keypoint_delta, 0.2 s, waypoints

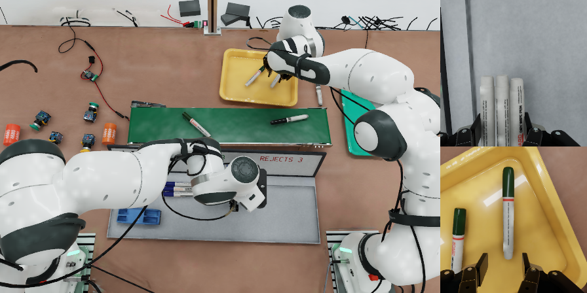R 260 1027 688, 0 100 0, 83 0 -55, 48. L 73 1031 191, -1 100 0, -4 0 -100, 53. Camera 1092, 3 94 34, 100 -3 0

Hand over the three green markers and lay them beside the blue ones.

R500500500496500502504500498 L507537508505500538501501459
